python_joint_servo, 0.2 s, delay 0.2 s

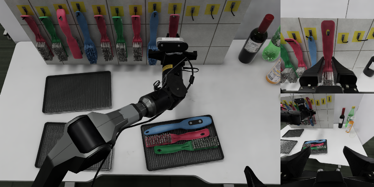R joints 7 1 -29 4 64 0, 102 -283 259, 86 16 -48, 13 -99 -10, 99. L joints -52 132 -107 -79 -50 67, 505 -68 248, 99 -5 -13, -5 -100 0, 23. Camera -6 -2 853, 46 4 -89, 3 -100 -3
right.servo_j([0.114, 0.013, -0.506, 0.072, 1.111, -0.005])
right.gripper.move(0.099)
left.servo_j([-0.905, 2.310, -1.864, -1.385, -0.881, 1.174])
left.gripper.move(0.023)

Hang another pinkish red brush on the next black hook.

left.servo_j([-0.897, 2.359, -1.916, -1.397, -0.879, 1.184])
left.gripper.move(0.000)
